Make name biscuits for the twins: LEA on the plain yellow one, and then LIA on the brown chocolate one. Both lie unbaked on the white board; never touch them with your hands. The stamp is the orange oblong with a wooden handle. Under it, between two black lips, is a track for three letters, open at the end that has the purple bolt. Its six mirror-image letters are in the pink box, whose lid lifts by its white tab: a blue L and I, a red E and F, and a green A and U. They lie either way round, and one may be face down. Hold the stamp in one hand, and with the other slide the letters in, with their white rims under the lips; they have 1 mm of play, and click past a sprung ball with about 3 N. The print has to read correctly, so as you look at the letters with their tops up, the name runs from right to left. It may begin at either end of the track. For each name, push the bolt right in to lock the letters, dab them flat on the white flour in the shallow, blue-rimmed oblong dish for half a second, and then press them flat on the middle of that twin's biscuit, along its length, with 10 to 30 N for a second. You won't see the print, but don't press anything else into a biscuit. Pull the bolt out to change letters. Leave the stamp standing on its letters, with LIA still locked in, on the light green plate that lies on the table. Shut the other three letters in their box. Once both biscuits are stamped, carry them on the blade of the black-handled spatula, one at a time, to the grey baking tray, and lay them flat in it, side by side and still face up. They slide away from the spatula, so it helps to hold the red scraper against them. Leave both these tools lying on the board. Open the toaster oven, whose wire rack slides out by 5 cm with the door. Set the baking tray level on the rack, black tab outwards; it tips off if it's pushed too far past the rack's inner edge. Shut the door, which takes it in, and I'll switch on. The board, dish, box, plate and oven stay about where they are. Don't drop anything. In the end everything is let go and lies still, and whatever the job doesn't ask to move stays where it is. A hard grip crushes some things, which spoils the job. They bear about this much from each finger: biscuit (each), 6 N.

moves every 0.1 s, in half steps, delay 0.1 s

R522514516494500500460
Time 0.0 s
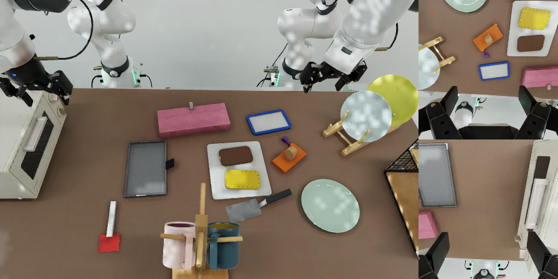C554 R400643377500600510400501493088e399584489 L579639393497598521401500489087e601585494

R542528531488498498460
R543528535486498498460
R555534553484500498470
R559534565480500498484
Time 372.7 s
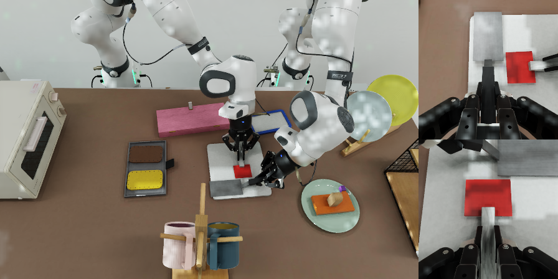C554 R532719388507586450401501488015e443606475 L545714363451587495491500600019e596598468

R494496490496504500490
R494496490496504500490
R496498492
R498498496
hold
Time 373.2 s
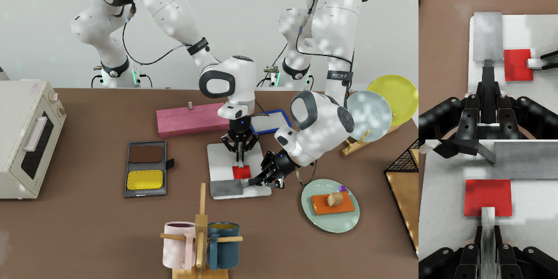C554 R532719387506586449401501490015e443606475 L545714363451587495491500600019e596598468

hold
hold
hold
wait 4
R500498500500500500529 L498502498500500500531
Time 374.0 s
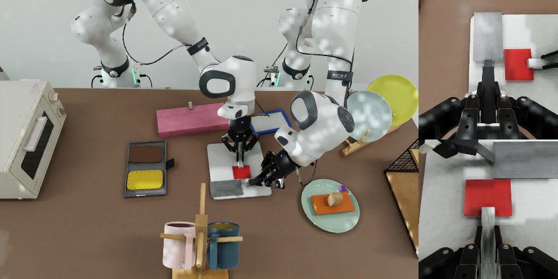C554 R532719387506585448400501490015e443606475 L546714362451587495490501600019e596598468

R500498500500500500529 L498502498500500500531
R500498500500500500529 L498502498500500500531
R500500500500500500518 L498502498500500500521
R500500500500500500506 L498502500500500500509
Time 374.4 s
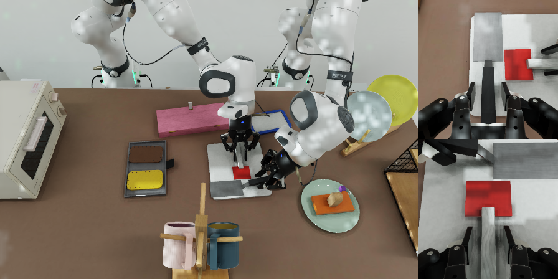C554 R532719387506585448400501490041e443606475 L546714362451587495490501600045e596598468

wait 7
R498470506 L510472500
R498440510 L518444500
R494398520 L534402505502496500500
R488366530 L548366513504492500500
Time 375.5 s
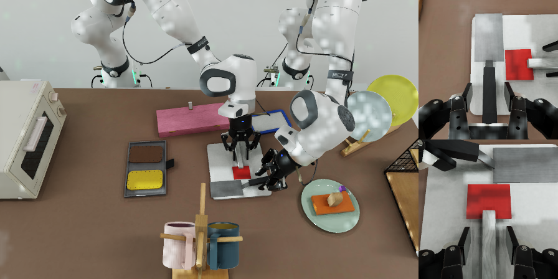C554 R532715386506585447400501491044e442604476 L546712361452587494491502600050e596597469

R459378531506500504500 L554372527508482498500
R430404527510500508500 L553392537510474496500
R408438525514500510500 L549424545514470494500
R394468520516500512500 L545448551514468494500
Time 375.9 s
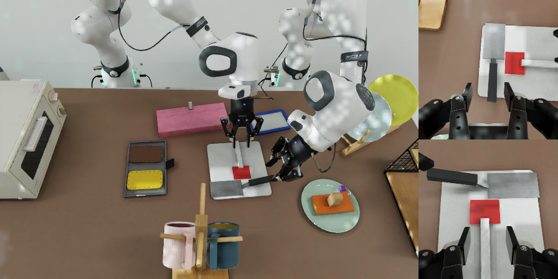C554 R527696387502584446400498493044e435597481 L553694362454588490480501598050e598592478

R388482516518500512500 L543458551516468494500
R386486516518500512500 L543460549514466492500
R416490519516500508500 L533468541512476494500
R416488521516500508500 L531466541510476494500
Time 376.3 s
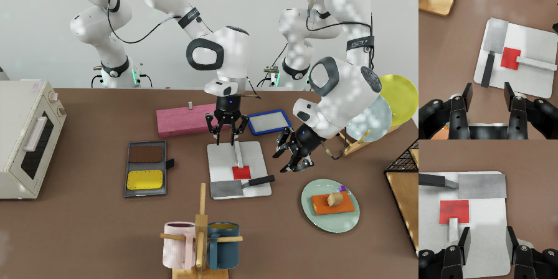C554 R513693385495587450400492495044e429593484 L559690366459590488465497594050e599588485

R412488521516500508500 L533464541512474494500
R402486518516500510500 L539460543512468494500
R420488517514498506500 L531466539510476496500
R416486517514498506500 L531464543510476496500
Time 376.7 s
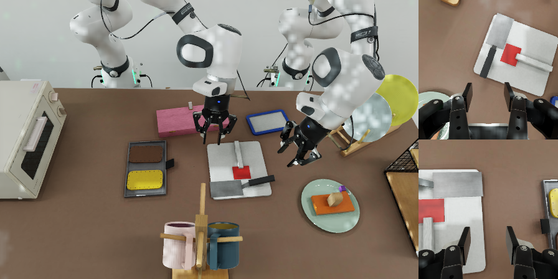C554 R504691384490588454401487497044e425591485 L562686368463592486455495589050e600587489

R412486519514500508500 L535464545512474494500
R400484516516500510500 L539460547514470494500
R422488519514498506500 L531466543512476496500
R420486517514498504500 L533464543512476496500
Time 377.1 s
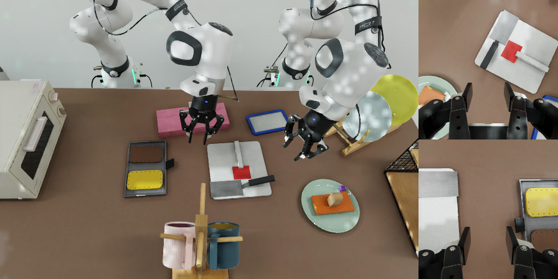C554 R492689383484589457402482498044e421589487 L566682371467593485444493582050e601585494

R414488519516500506500 L537464545512472494500
R402486516516500508500 L543460547512468492500
R424490519514500504500 L535466541510476494500
R422488519514500504500 L535464543510476494500
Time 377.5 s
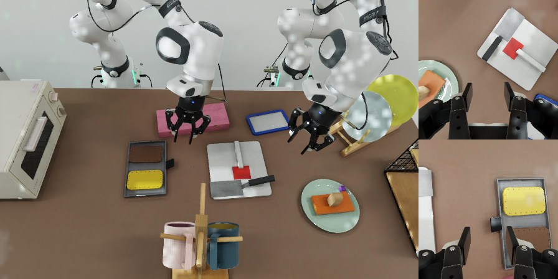C554 R481686382479589461403477500044e418587489 L570678373471595485434492574050e602584499

R416488521516500504500 L539464545512472494500
R404486518518500506500 L543462547514468494500
R426488519514498504500 L535470541510476496500
R424488519514498504500 L535468543510476494500
